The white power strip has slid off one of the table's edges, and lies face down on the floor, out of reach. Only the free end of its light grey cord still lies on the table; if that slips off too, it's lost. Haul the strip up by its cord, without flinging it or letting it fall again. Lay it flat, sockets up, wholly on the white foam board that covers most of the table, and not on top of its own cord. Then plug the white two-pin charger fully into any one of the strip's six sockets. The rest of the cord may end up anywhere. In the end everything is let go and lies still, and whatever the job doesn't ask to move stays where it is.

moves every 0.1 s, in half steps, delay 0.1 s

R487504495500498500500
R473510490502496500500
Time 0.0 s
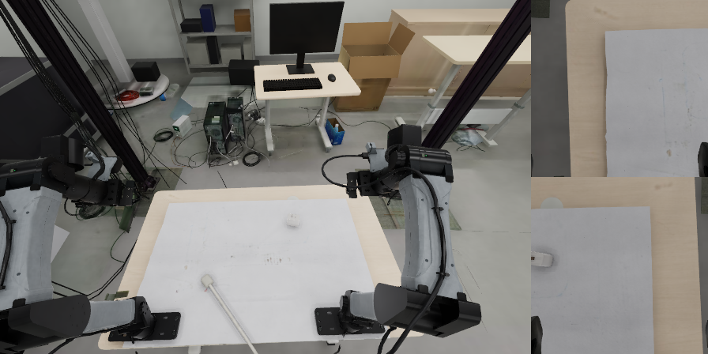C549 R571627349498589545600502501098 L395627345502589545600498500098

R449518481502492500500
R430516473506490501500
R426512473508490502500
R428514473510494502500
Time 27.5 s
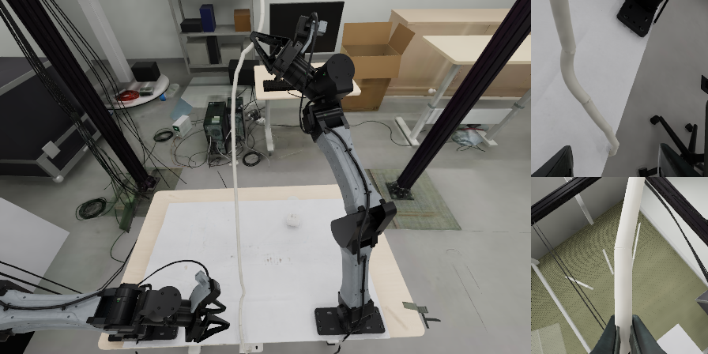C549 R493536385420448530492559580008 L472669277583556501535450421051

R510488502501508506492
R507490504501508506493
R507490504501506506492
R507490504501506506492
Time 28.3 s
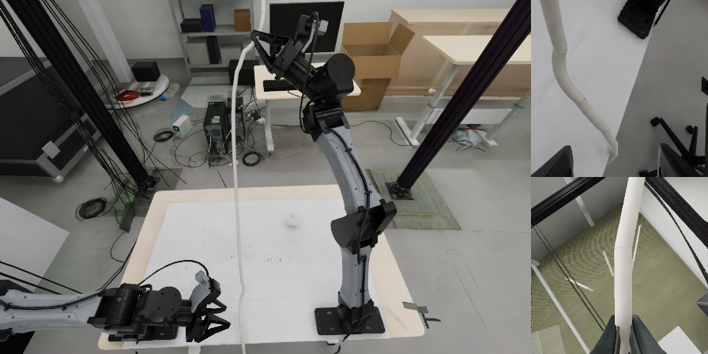C549 R494535385421447531492559581008 L472669277583556502535450421051

R504494501
R502496498
hold
hold
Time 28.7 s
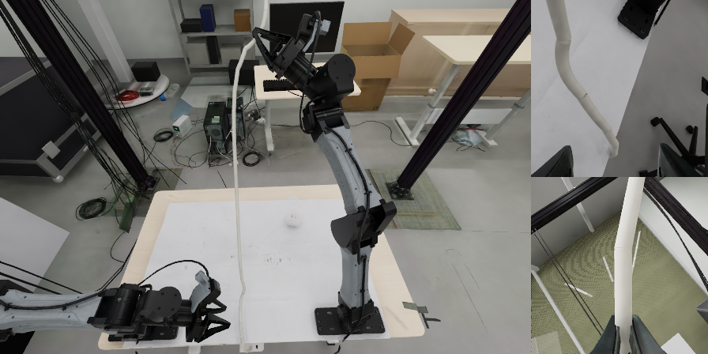C549 R495534385423445533492558581008 L472669277583556502535450421051

hold
hold
hold
R497500495
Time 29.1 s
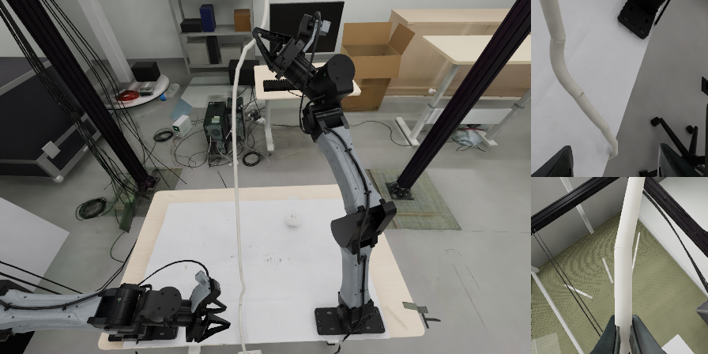C549 R495535386424445533493559581008 L472669277583556502535450421051

R498496491
R498494489
R498494489
R498494489
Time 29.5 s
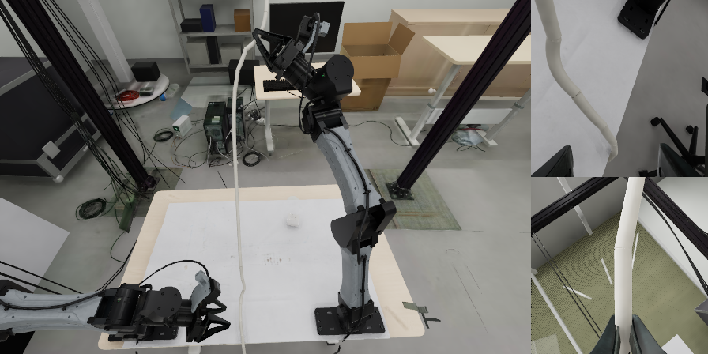C549 R495535387424445534493559580008 L472669277583556502535450421051

R498494487
R498494489
R498494489
R500494490
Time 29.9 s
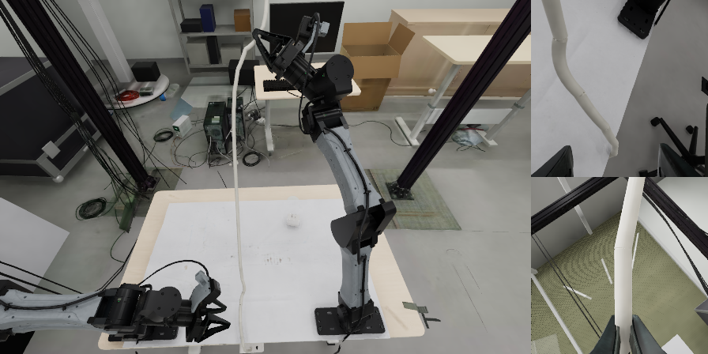C549 R495535387424445534493559580008 L472669277583556502535450421051

R500494490
R498494489
R498494489
R498494489
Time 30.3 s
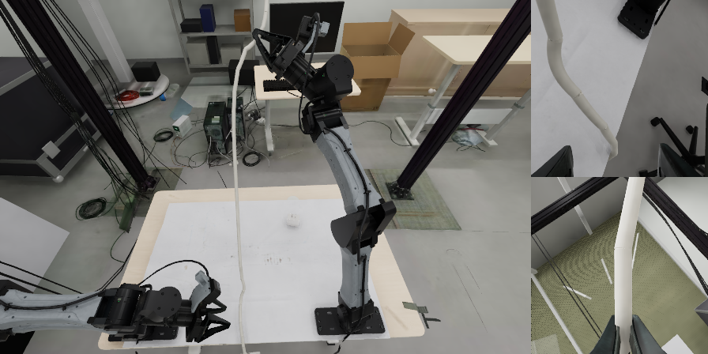C549 R495535387424445534493559580008 L472669277583556502535450421051

R498494489
R498494489
R500494490
R500494490
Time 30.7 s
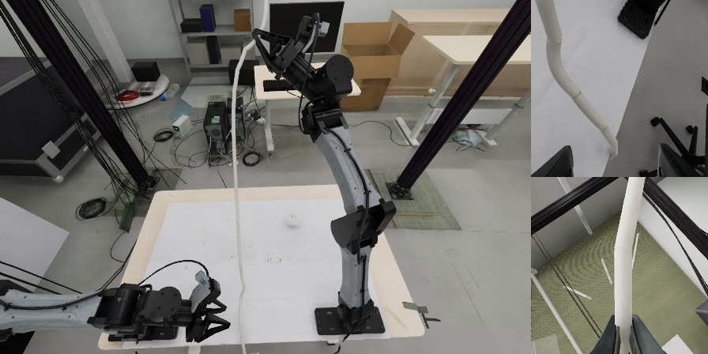C549 R495535387424445534493559580008 L472669277583556502535450421051

R500494490
R500494490
R500494492
R502494492
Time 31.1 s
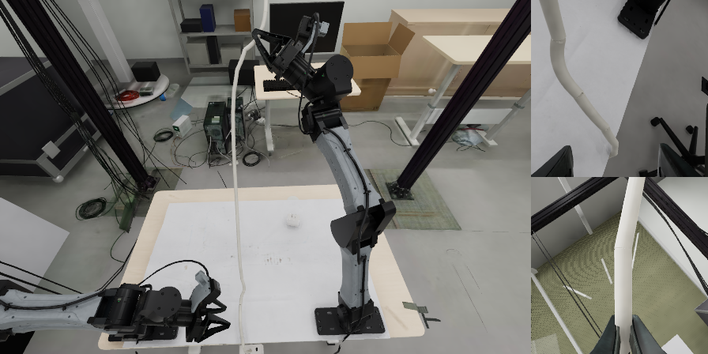C549 R494535387424445534493559581008 L472669277583556502535450421051

R502494492
R502494492
R502494492
R502494492
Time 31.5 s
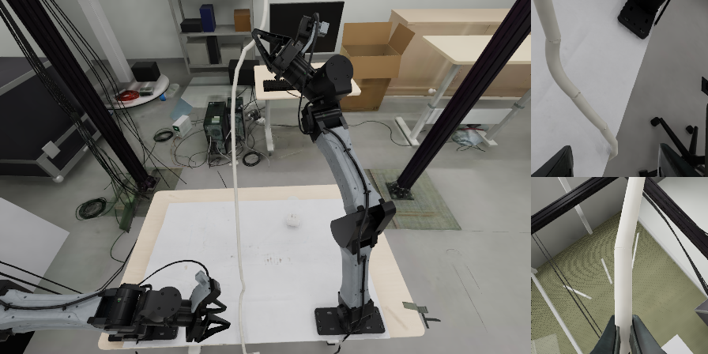C549 R494535387424445534493559581008 L472669277583556502535450421051

R502494492
R502496492
R501498494
R501498496
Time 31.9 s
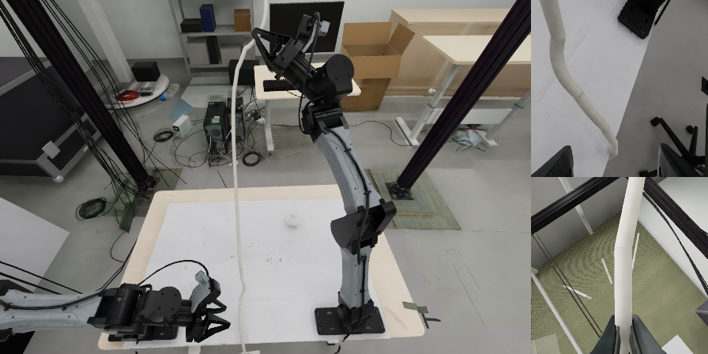C549 R495535386424444533493558581008 L472669277583556502535450421051

R498502498
hold
hold
R498504502
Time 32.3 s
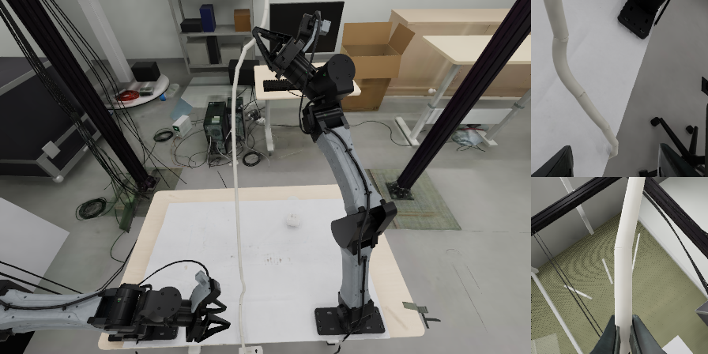C549 R495534385424444533493558581008 L472669277583556502535450421051

R498504502
R498504502
R498504502
R498504502
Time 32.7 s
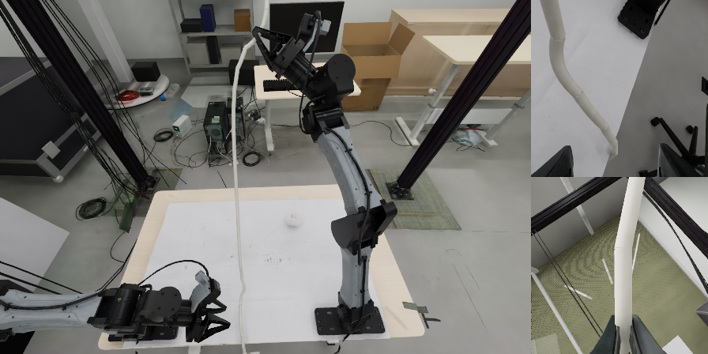C549 R495534385424444533493558581008 L472669277583556502535450421051

R498504502
R498504502
R498504502
R498504502
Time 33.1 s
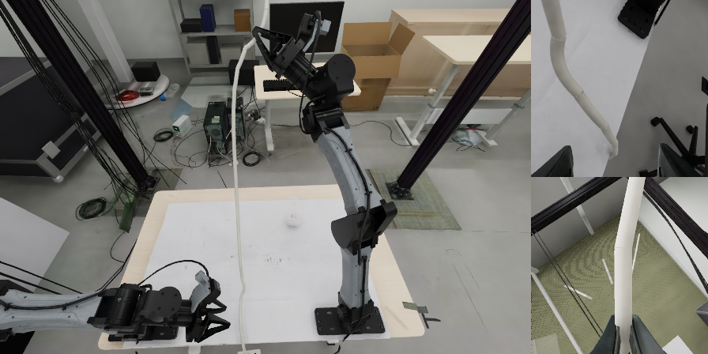C549 R495534385424444533493558581008 L472669277583556502535450421051

R498504502
R498504502
R498504502
R500504502
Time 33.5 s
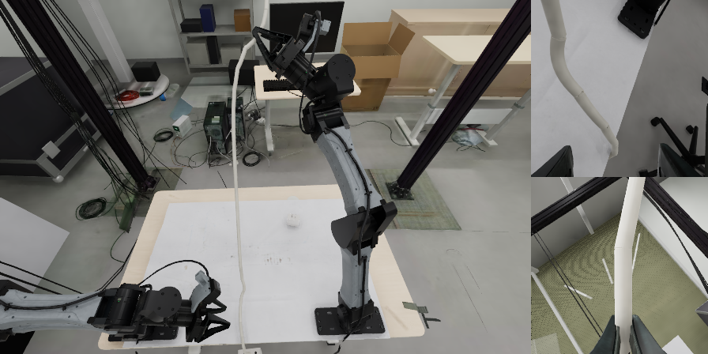C549 R495534385424444533493558581008 L472669277583556502535450421051

R500504502
hold
hold
hold
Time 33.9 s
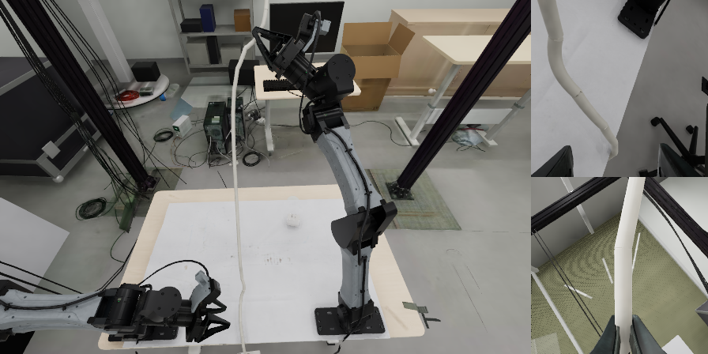C549 R495534385424444533493558581008 L472669277583556502535450421051

hold
hold
hold
hold
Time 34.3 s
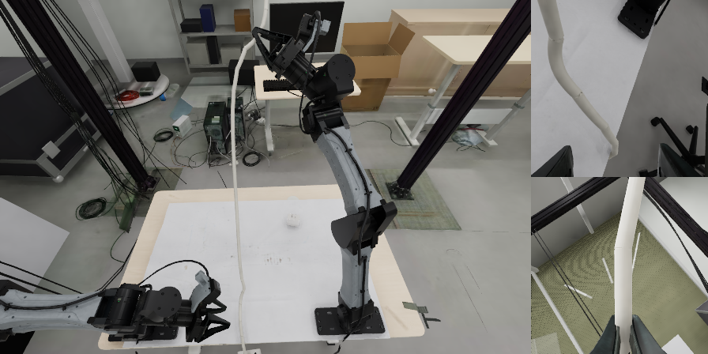C549 R495534385424444533493558581008 L472669277583556502535450421051

hold
hold
hold
hold
hold
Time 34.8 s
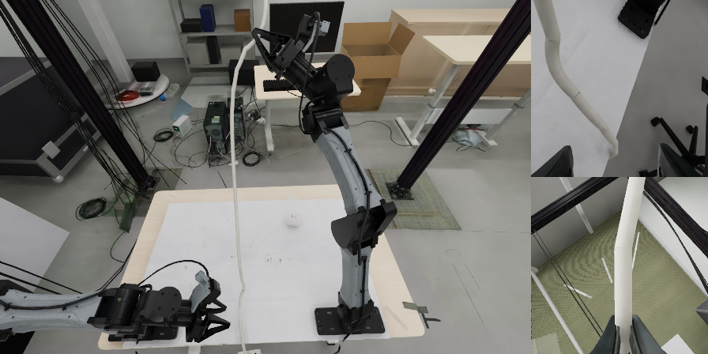C549 R495535386424445533493559581008 L472669277583556502535450421051

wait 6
L500504500498496500500
L502508498496492501500
L507520497491482504500
L512528500487470505500
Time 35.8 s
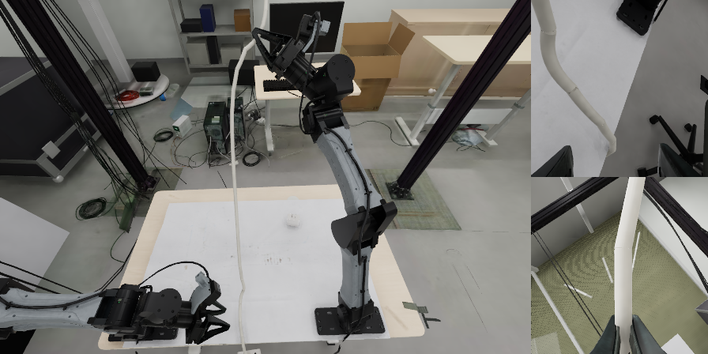C549 R495535385423445533493558581008 L472670276582557501536450421051

L518536504483458505500
L520534510481450502500
L523528515480444498494
L527524518480442496494
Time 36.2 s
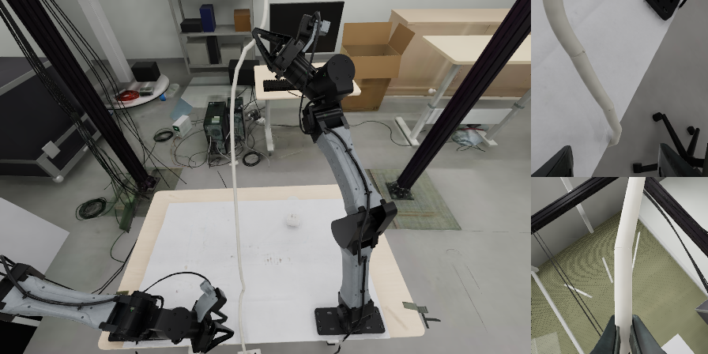C549 R495535385423445533493558581008 L473679273576565506550448431049

L532520521483450492500
L538518522488462489500
L544510523493474486500
L549506520497482485500
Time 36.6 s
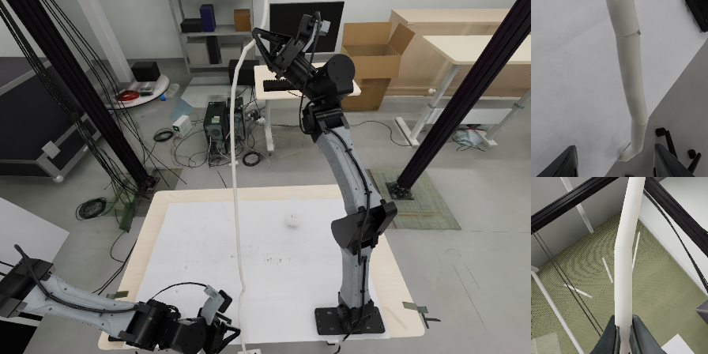C549 R495535385423445533493558581008 L476687273571569515564446445045

L541502521498488487500
L533496517500490488500
L524488513500494488500
L516488510500496490500
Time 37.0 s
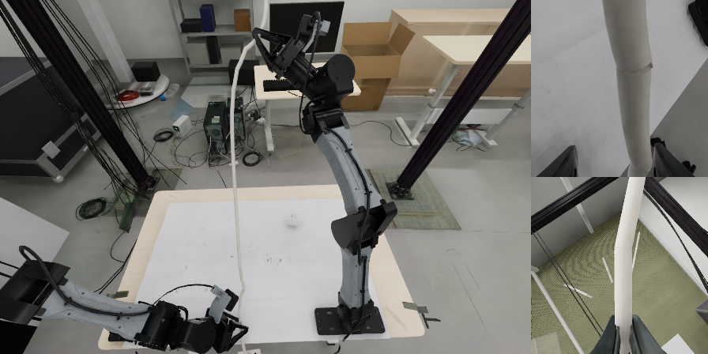C549 R495535385423445533493558581008 L481689275572568517565444449045

L510490510502496492460
L506494509501496496460
L502498511502496498478
L500500510502496500493
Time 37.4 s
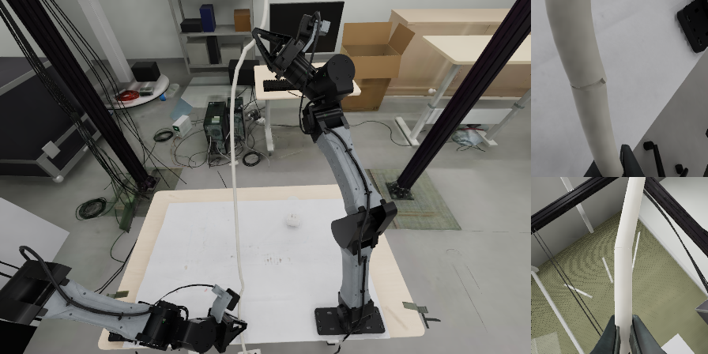C549 R495535385423445533493558581008 L483688275574565517564442450008

L500500510502496500494
L500500510502496500494
R498504498 L500494508506498499494
R497510493 L501488504509500498494
R497522483 L502470498517504495494
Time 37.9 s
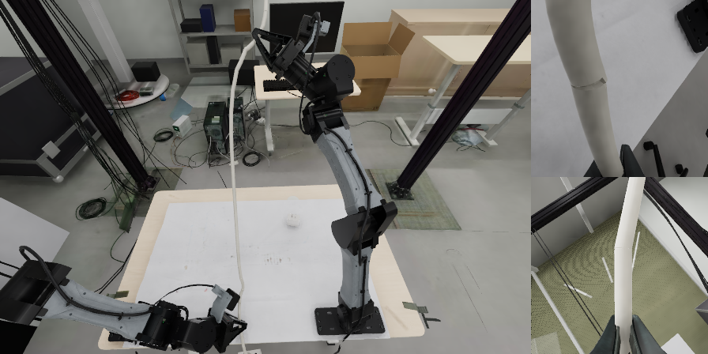C549 R495535385423445533493559581008 L483688275574565517564442450008

R495530473 L503452495526508493494
R492538462 L508434491533512488494
R487540452508498500493 L516416493536512483494
R483542452509496498493 L526402493535512479494
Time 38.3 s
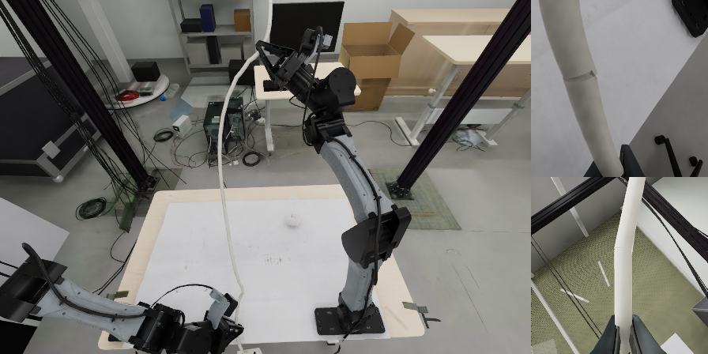C549 R497541383425445537494561579008 L480687272573566518561448440008

R475542454509494496493 L534394493532510474494
R473536462509494496493 L538396495526506471494
R472536470507494493493 L538400495522504472494
R473534474506492493493 L535404497518502471494
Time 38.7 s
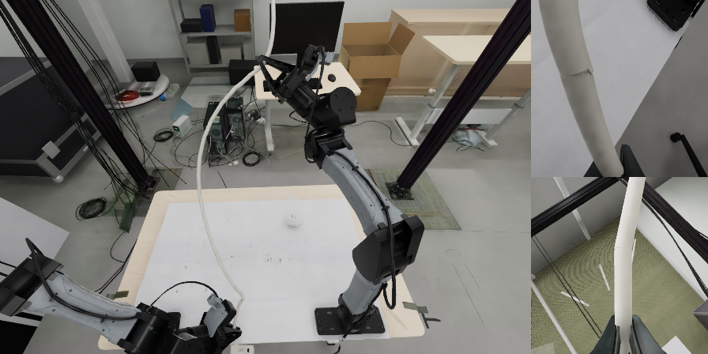C549 R497545377427443537494560580008 L480682270575563520554458427008

R472532478504492491493 L535404497514502470494
R470532479504492491493 L537404497510500469494
R468532479504490491493 L537406497508500469494
R469528483502490490493 L537410497506498469494
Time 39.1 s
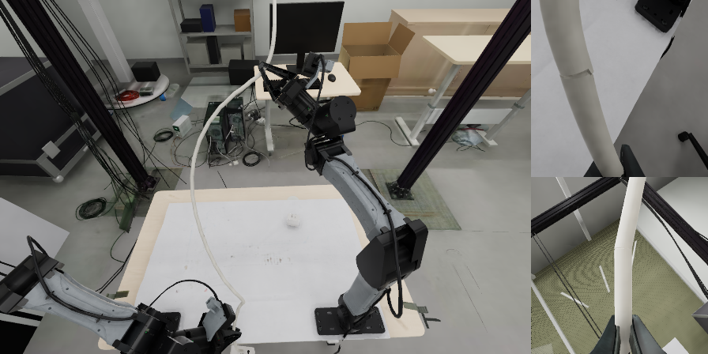C549 R498548375428442537495559581008 L480679269577561520550463422008

R469530483502490490493 L535410499506498469494
R469530483502490490493 L535408497506496469494
R469530483502490490493 L535410499504496468494
R468526487502490490493 L535414501502494470494
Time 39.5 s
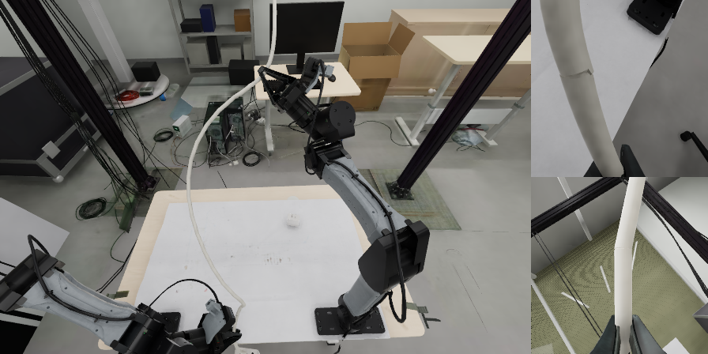C549 R497549374428441537494558581008 L480677268578559520547465419008

R469522490502490490493 L532418504500492471494
R469522492500490488493 L532420503500492471494
R469524492500490488493 L532420503498492471494
R469524492500490488493 L533420501498494471494
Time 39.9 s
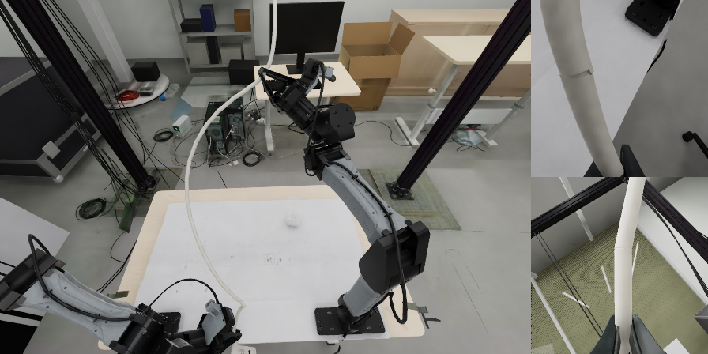C549 R497549373428441536494557582008 L480676268578559521547467418008

R469524492500490488493 L533420501498494471494
R469524494498490487493 L533420501498494471494
R467524493498490487493 L533420501498492471494
R469524494498490487493 L533420501498492471494
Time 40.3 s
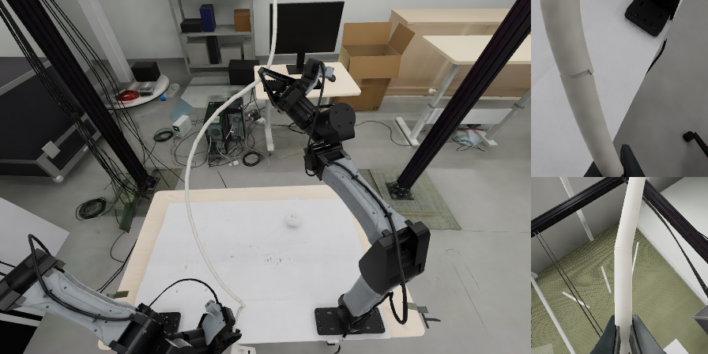C549 R497549373428441536494557582008 L480676268578558521546467418008

R469526494498490487493 L533420501496492471494
R469526494498490487493 L532422503496492471494
R466526495498490487493 L532422503496492471494
R466526495498490487493 L532422503496492471494
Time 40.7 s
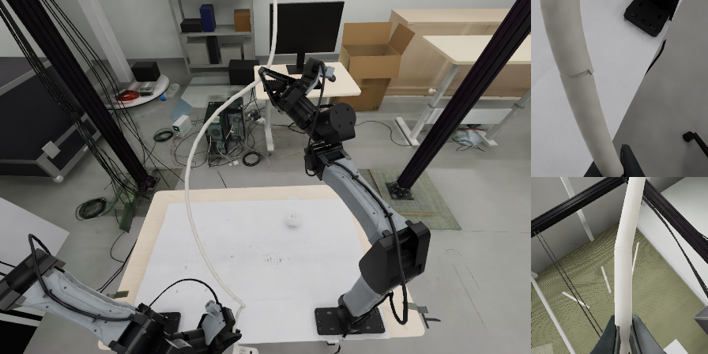C549 R498549373428441536494557582008 L480676268579558521546467418008

R466526495498490487493 L532422503496492471494
R466528495498490489493 L532424503496492471494
R466526495498490489493 L530430502497494473494
R470526498496490489493 L524448501498494479494
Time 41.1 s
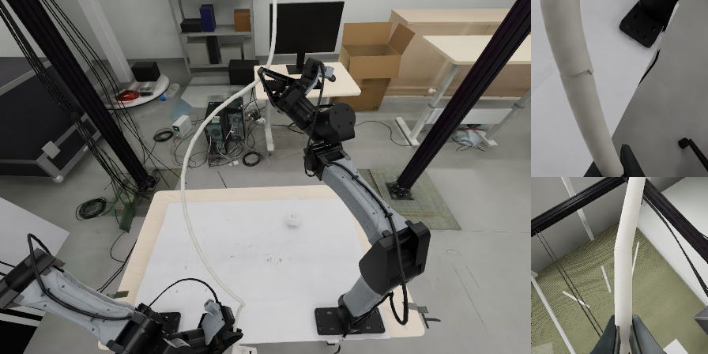C549 R497549372428441536494557582008 L482672268581555521546464419008

R476524499498492489493 L516464501499496485494
R477524501498492489493 L515468499498496487494
R477524501498492489493 L515470499498498487494
R478524499498492489493 L515470499498498487494
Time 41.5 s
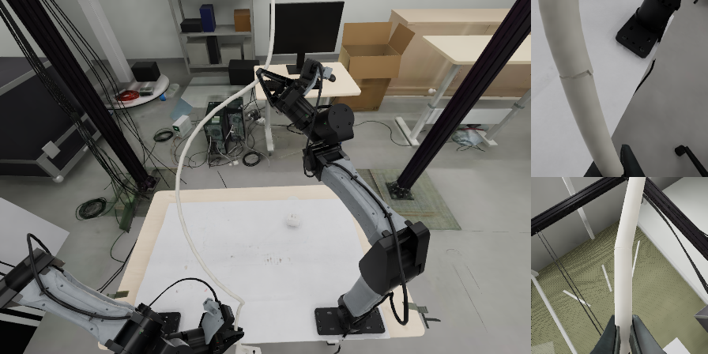C549 R496549372428441535494557582008 L483670268582553522546463419008

R478524499498492489493 L515472499498498487494
R478524499498492489493 L515472499497498487494
R477524501498492489493 L515472499497498487494
R475524501498492489493 L515472499497498487494
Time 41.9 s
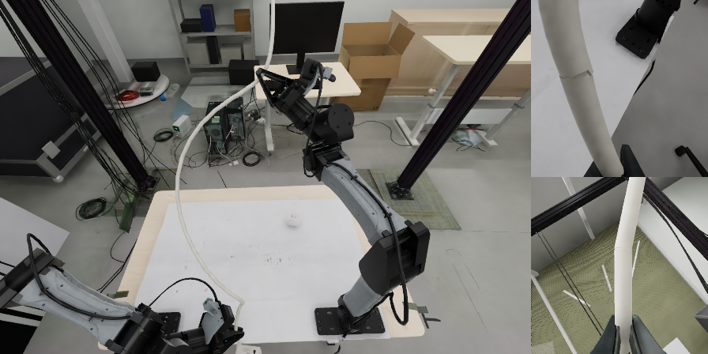C549 R496549372427441535494557582008 L483670269582552523546463419008

R477522501496492491493 L515472497497498487494
R479522502496492491493 L513472497497498487494
R479522502496492491493 L513474497498498489494
R479522502496494491493 L511476498498498489494
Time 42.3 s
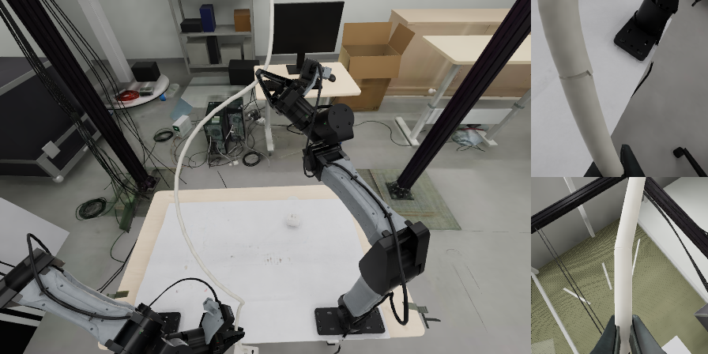C549 R496550372427441535494556582008 L483669268583552522545463419008

R481522504496494491493 L511476498498498489494
R481520504496494491493 L511476498498498491494
R481520502495494493493 L511478498498498491494
R481520502497494493493 L511478498498498491494
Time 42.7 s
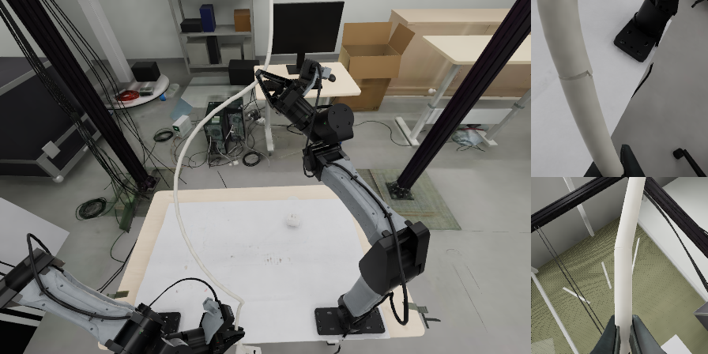C549 R496550372427442535494557582008 L483669268583551523545462419008

R481518502497494493493 L510480500498498491494
R481518502497494493493 L510480500498498491494
R482518500497494493493 L509480498498498491494
R482518500497494493493 L509480498498500491494
R482518500497494493493 L509480498498498491494
R483518503497494493493 L511480498498498491494
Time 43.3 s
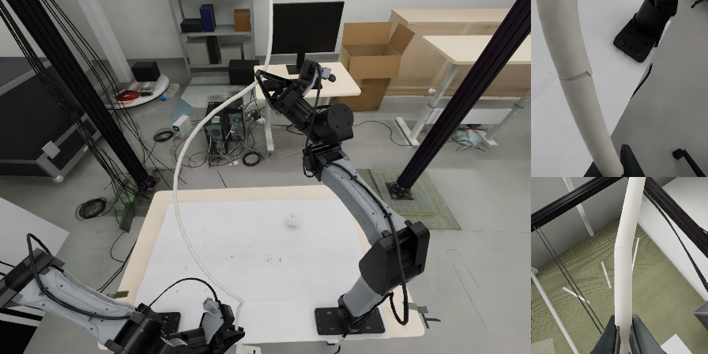C549 R496550372426442535494557582008 L483669268583551523545462419008

R482518500497494493493 L509480498498498491494
R483516503497494493493 L510480500498498491494
R485516503497494493493 L510480500498498491494
R487516503497494493493 L509480498498498491494
R487514503497496495493 L509480498498500491494
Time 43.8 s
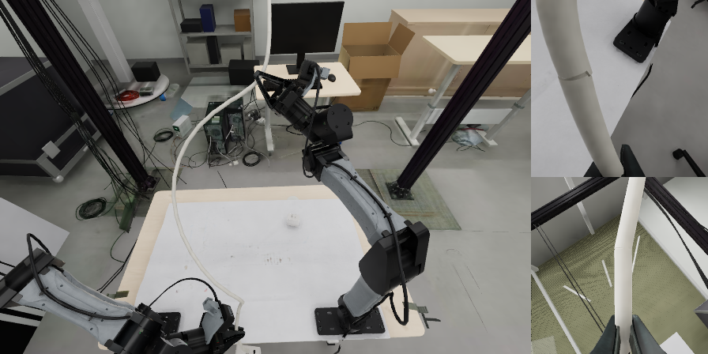C549 R495550372426442534494557582008 L483669268583551523545462419008

R487514505497496495493 L509480498498498491494
R489514506497496495493 L509480498498498491494
R489514506497496495493 L509480498498498491494
R491516502495498493493 L509474494500500490494
R494520501496500491493 L511468488502504488494
R501526494493508486493 L511452476509510486494
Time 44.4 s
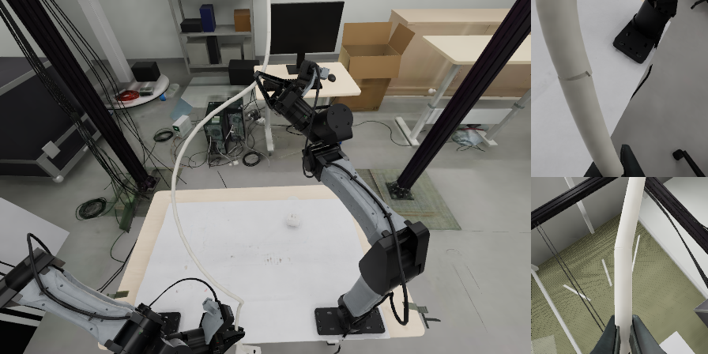C549 R495551372425443534494557582008 L483668268583550523545463419008

R509526486491514484493 L513438466514514482494
R517524479490520482493 L515426458519516479494
R521522478490522480493 L515422456521516478494
R520528484488524477493 L513422458523516478494
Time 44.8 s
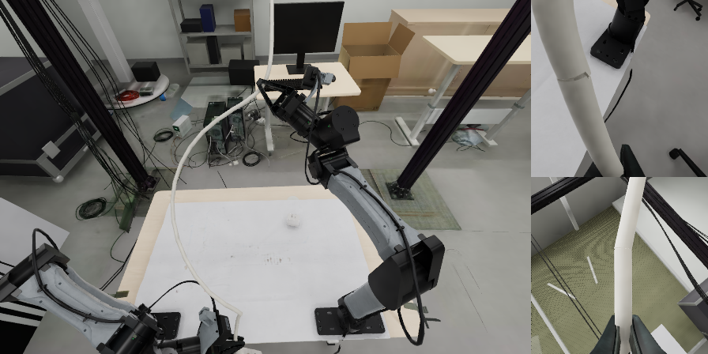C549 R497553368424449541503560580008 L484662262588544518535466413008

R518540491486526477493 L512422460523516478494
R516548499482526476493 L512422460523518478494
R516552501482526476493 L512420460523518478494
R520550502482526476493 L510416459525518479494
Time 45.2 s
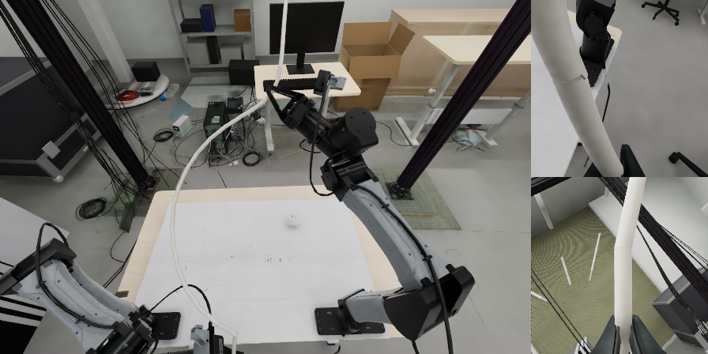C549 R502555363426457552518562576008 L485653255593535513523474406008

R522548501482526476493 L510412459525518479494
R527544499484526476493 L509402467521516478494
R529542500484526476493 L508396473517512477494
R520538504488520481493 L506414483512508480494
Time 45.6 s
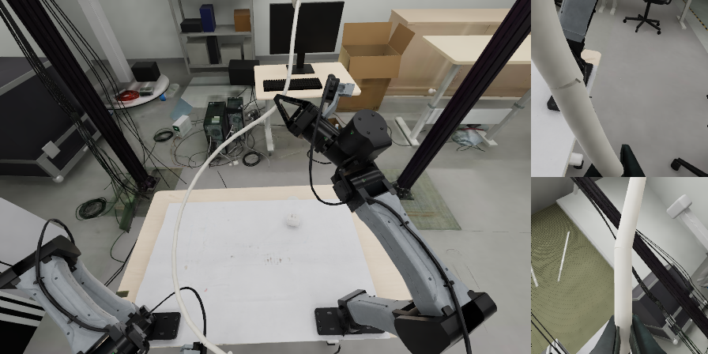C549 R507559360430468564534564569008 L487642248596526507511484402008

R517538508488518481493 L504410489508506481494
R519534508488516481493 L503408495506504481494
R522530504488518481493 L501400494506504481494
R527520499491518484493 L499394496506504481494
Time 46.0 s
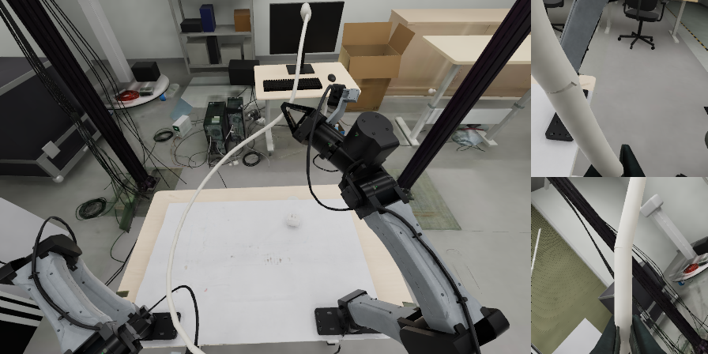C549 R511564360435478572546565561008 L487629247598518506508487401008

R530510494495518485493 L496394497506506481494
R535502491497518485493 L496398497506506483494
R526494493500514488493 L497428495506506489494
R526494495498514487493 L497428495506506489494
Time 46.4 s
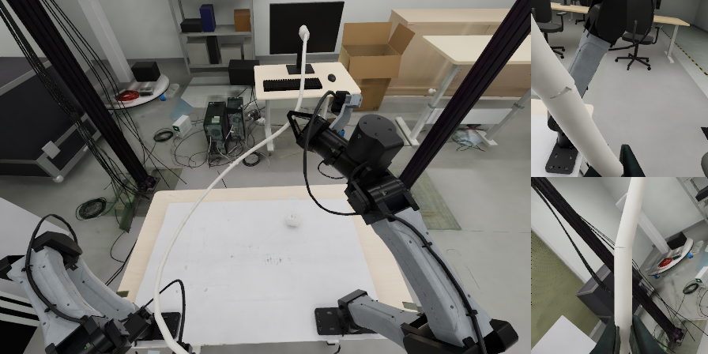C549 R514568359439487579556564553008 L487613247600508505506488401008

R529498498498514487493 L499426494508506489494
R533500497497516487493 L499412494509506487494
R529498496498514489493 L502428492506506489494
R529494496498514489493 L502430490506508489494
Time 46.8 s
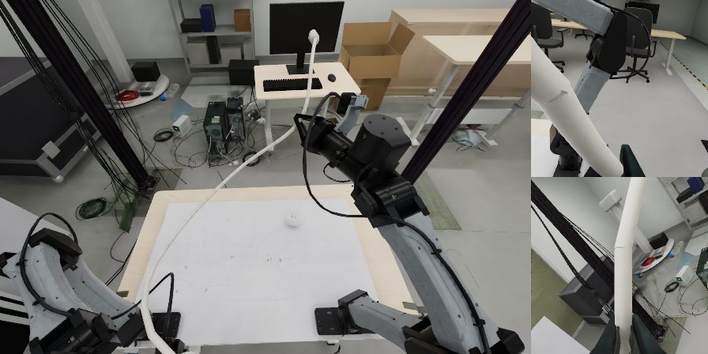C549 R518569359444493583563562547008 L487601247600501505505489401008

R531496496498514487493 L505434487510508490494
R535498497498516487493 L505422485511510488494
R529496498500514490493 L503436484508510489494
R529496498498514489493 L503430484508510489494
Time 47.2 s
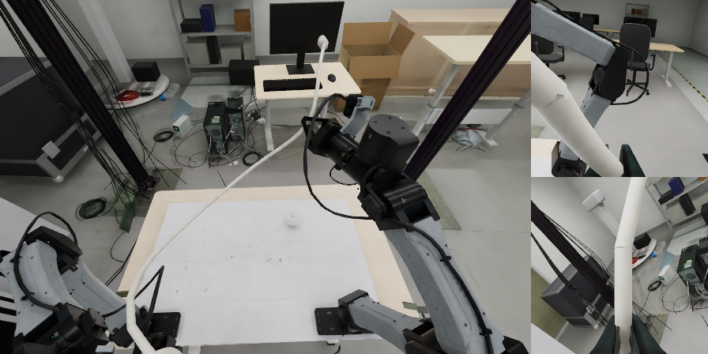C549 R523571358450498587569559541008 L486589247600495505505490401008

R531496498498516487493 L506428483508512489494
R537498497497518485493 L508416481511512488494
R531496498498514487493 L506436483508512489494
R533498499498516487493 L504434480511514488494
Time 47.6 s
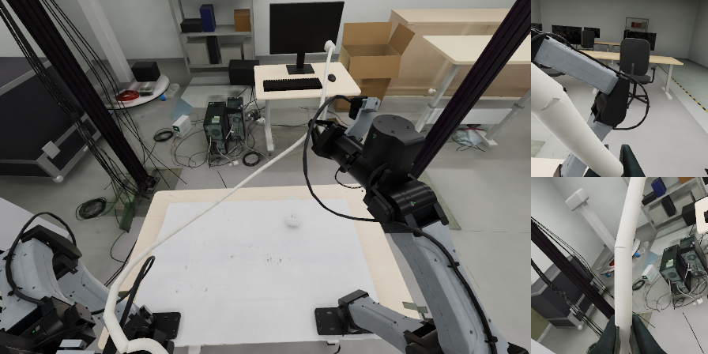C549 R527572357456504590575556534008 L486577248599489506505491401008

R535498499498516487493 L504432478513514488494
R539500498497518485493 L507416477513514486494
R531496498498514489493 L504436478511514488494
R533498499498516487493 L501436486511516486494
